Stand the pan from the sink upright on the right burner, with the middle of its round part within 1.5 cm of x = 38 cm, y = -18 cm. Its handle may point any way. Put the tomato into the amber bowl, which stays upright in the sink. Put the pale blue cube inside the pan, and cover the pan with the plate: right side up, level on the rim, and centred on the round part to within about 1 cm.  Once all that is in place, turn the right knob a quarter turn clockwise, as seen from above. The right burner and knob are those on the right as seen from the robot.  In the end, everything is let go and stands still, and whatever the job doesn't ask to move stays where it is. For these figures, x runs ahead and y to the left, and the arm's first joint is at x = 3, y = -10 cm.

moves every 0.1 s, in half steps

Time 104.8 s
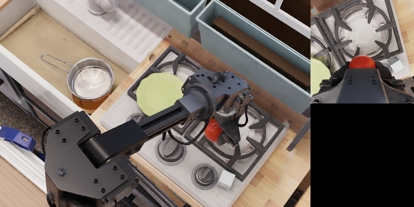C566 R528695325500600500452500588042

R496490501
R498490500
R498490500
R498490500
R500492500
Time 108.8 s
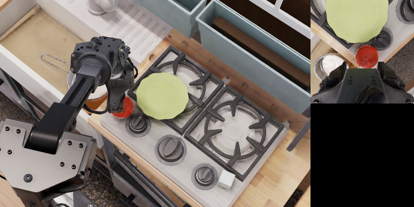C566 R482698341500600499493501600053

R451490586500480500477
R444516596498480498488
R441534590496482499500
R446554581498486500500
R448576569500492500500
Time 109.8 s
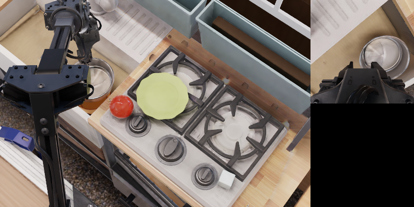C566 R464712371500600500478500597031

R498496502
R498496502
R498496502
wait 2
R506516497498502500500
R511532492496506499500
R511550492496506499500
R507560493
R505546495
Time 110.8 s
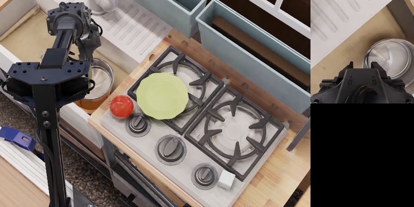C566 R464718372500600502479499598031

R505530491
R505516493498502500469
R505510493498502500469
R505506493498502500484
R505506493498502500494
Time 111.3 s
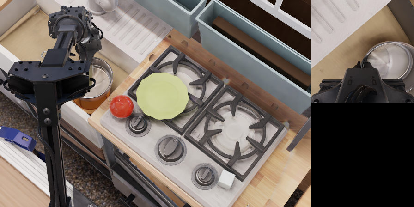C566 R464721372500600501479499598007

R505508493496502501494
R503506495498502500494
R504482501500502500494
R503456508502502502494
R501428508
R501410508
R498416510506498499494
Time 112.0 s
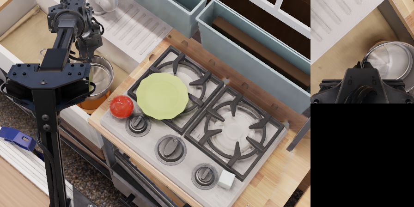C566 R465713370501600497481503598007

R496434511508498499494
R497460509506500501494
R497474507
R495480507
R497480507
R497480507
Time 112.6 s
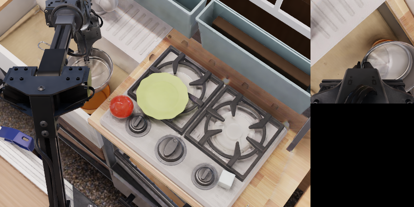C566 R465708370500600498481502598007

R497482507
R497486507
R498492502
R498496500
hold
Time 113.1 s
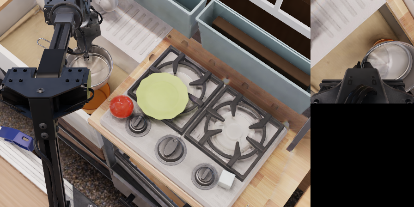C566 R465707371500600500481500598007

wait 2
R501480492498494502494
R504460485499488504494
R516432473503468506494
R528418461503454508494
R548438444503432506494
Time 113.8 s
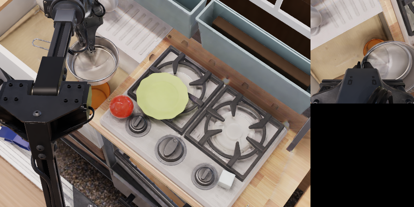C566 R469692366497600501452497588007

R562466432503410504494
R569492425498406500494
R570500429500408500494
R576504426500406502494
R583506421500404500494
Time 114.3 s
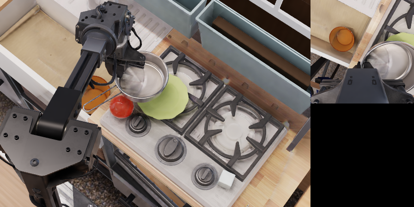C566 R486689348496600496401496514007

R593506421502408500494
R597504422502410500494
R604512425500416500494
R608518427498420502494
R614522440500426502494
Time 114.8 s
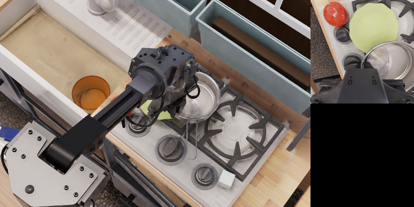C566 R509690332499600495421496439007

R620524451502430500494
R611532457500436500494
R603538460498444500494
R568542471498462500494
R538542484500480500494
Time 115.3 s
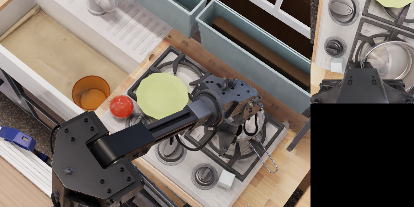C566 R534696321502600496466497406007

R511536490498488502494
R497530492497496505494
R495520493496498503520
R499514496498498500520
R499512496498498502515
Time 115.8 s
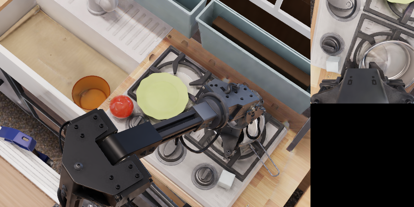C566 R535699321503600496469497405024

R499510496
R497510496
R497512494
R500510498
R500508498
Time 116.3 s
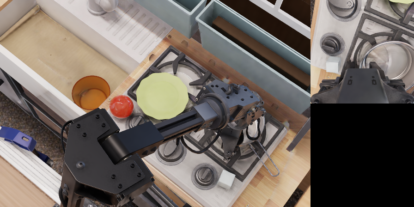C566 R535700321502600496470496405026

R500504498
hold
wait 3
R503482504502500498500
R505462507503500495500
R506450501503518495510
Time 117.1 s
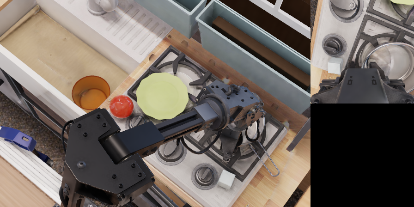C566 R535699320500600494469495405028

R503446491499536496510
R501462480497568492506
R497484468495592491500
R497494464495600493500
R494496462493602493500
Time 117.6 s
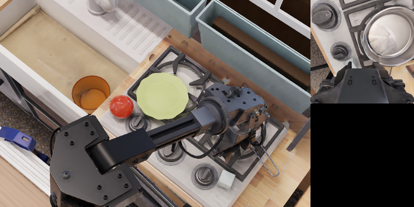C566 R535695315501600491413496451036

R497496464493600493500
R497496466493600493500
R500506474491594495500
R503516481490588500500
R502514488490566502500
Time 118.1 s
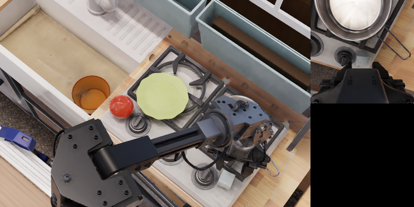C566 R534696308495599486406500533036

R499512492492546503500
R500504498498524500500
R502498500500506500500
hold
hold
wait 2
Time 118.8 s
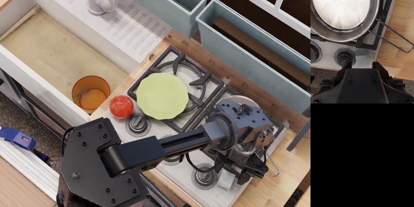C566 R534698307492598484411500546036

R502498502
hold
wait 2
R498514498
R495530495
R497540494
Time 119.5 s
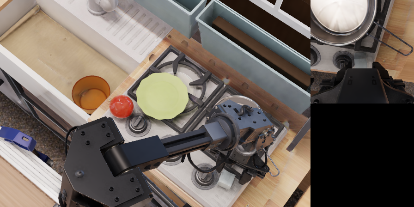C566 R535700307493599485412501547036

R495544497
R496534499
R495524497
R498512498498500500484
R498508498498500500484
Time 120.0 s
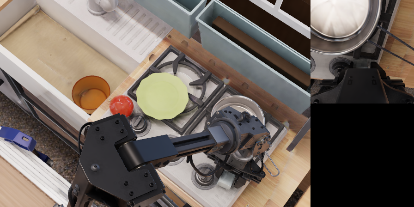C566 R534706307492599485412500548026

R498504498498498498490
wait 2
R498504498
R502482502502496498506
R507460505504496497500
R504434512
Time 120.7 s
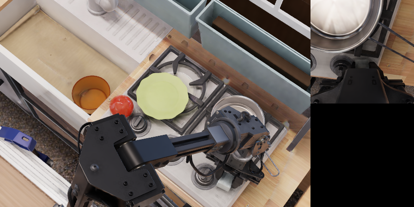C566 R534705306490598484412500548023

R503416520502496498500
R508422523503496493500
R505442521503500493500
R502468514
R501482508
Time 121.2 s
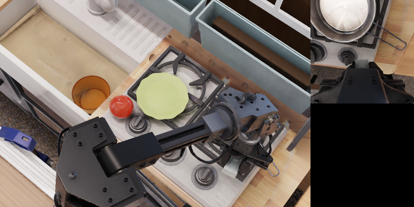C566 R535693309492598483412501548023

R499488504
R499488504
R501488506
R501488506
R501490504
R500494502
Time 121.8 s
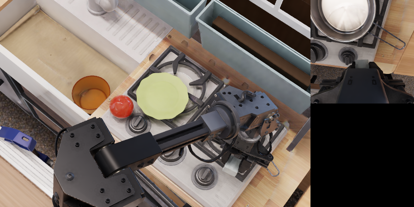C566 R535691309492598484412501548023

hold
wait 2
R505500519500478502500
R510500537499458504500
R512502565499432504500
R515506583496414503500
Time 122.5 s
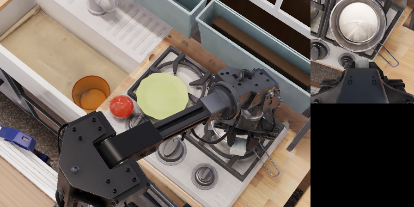C566 R537688319499599484401501515023

R512530577498428500500
R510550563498450500500
R505564530496476503500
R497570507495494505500
R497552496
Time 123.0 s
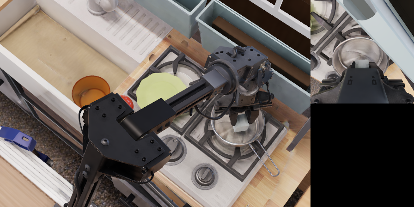C566 R539697331504599484401501486023

R497534494
R499520496498498500514
R497516494498498500512
R499514494496500501507
R499512496
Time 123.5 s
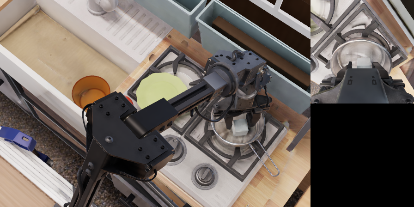C566 R539699330504599484401501486034

R497512496
R499512496
R499510496
R500506498
hold
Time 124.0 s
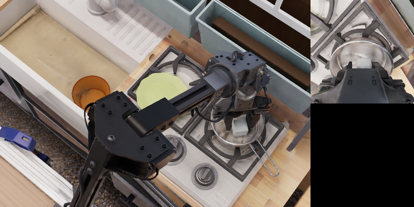C566 R539700330503598483401501485034

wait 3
R501478504502498500500
R503454508506496499500
R487442506504498499500
R470440505502502500500
R441456513506484501522
R420478518508466501522
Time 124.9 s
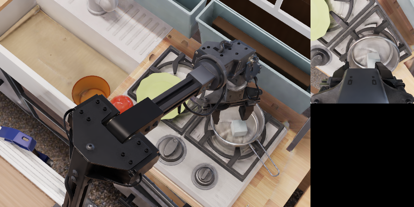C566 R534693330503598482401499483044

R408494518509446505512
R406496518509432507500
R410496518509430507500
R408496518511430506500
R410498518511432508500
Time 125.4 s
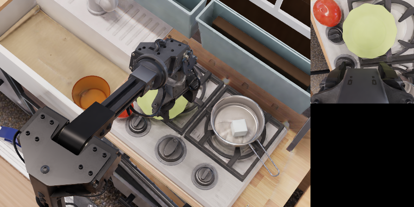C566 R508694335504599491431496428055

R410498518511432508500
R410498518511430506500
R407498516509430507500
R427498513509446507500
R449496510507462505500
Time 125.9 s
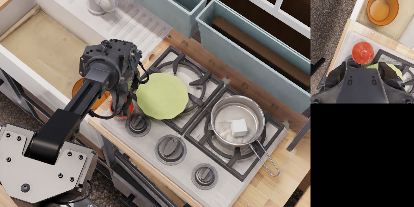C566 R488696339501600497479498402055

R474494504504480501500
R490492503504494501500
R498492502
R498492502
R498492502
R498492502
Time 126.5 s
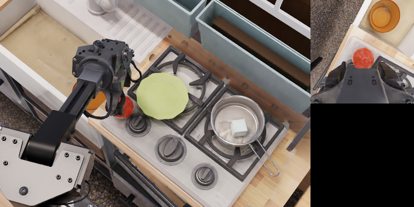C566 R486696340500600498484498401055

R500494502
hold
hold
hold
R500518500498500500500
R500538500
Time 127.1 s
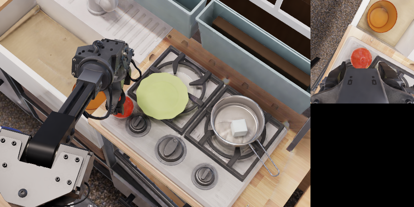C566 R486696341501600502485502401055

R501554496
R505562491492500501500
R503548491492500501500
R501534494
R501518496496502501481
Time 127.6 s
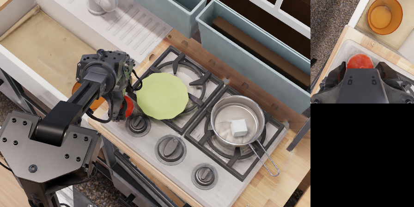C566 R486704341501600501486501401055

R499512494496502501481
R499508494496500501489
R501508496496500501494
R501508496498502500495
R501508494498502500495
R502482502500500500505
R503458506502500500500
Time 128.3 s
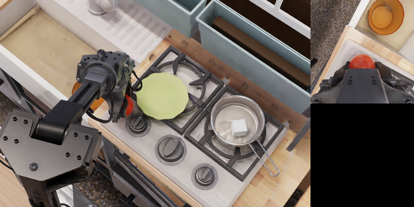C566 R485705340500600499486499401042

R503448508
R503446508
R503462508
R503480506
R503488504
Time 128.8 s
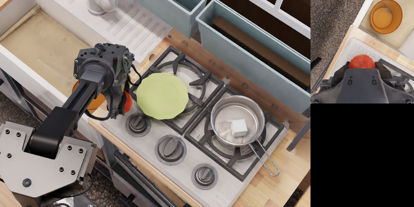C566 R485699340500600498485498401042

R503490504
R503490504
R503490504
R503492504
R503494504
R500498502
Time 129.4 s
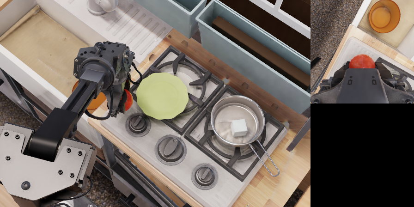C566 R486698340500600499485499401042

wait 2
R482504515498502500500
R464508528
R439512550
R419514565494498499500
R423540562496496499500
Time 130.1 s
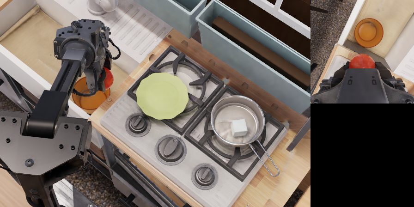C566 R474697351500600501483501402040

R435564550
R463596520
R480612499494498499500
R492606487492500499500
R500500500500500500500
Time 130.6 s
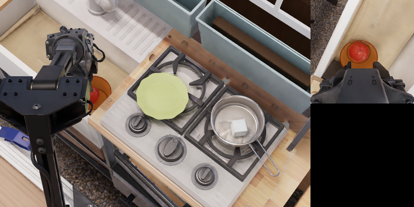C566 R468715358500600502485502401037

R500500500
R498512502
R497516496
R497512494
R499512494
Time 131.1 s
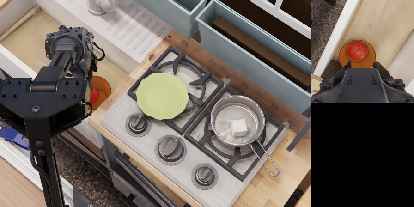C566 R468714358500600504485504401037

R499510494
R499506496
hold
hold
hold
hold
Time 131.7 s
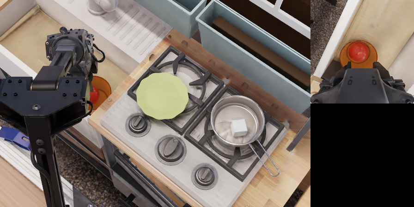C566 R468715358500600503485503401037

R500506500498500500514
R498514498496500501512
R496526501496500501506
R495532505496500501500
R494528503
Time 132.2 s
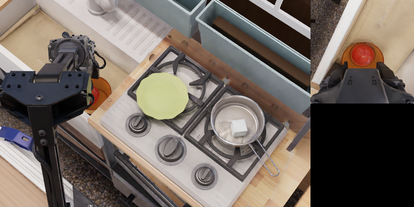C566 R468721356500600498485498401049

R494520501498502500500
R495506505
R497500505
R497498507
R497498507
R497496507
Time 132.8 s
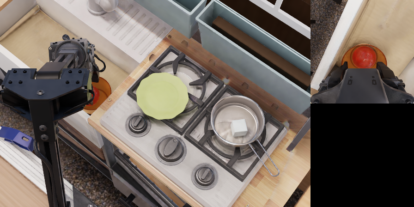C566 R467723356500600497484497401049

R497496507
R499498504
hold
hold
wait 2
R499512494498496500500
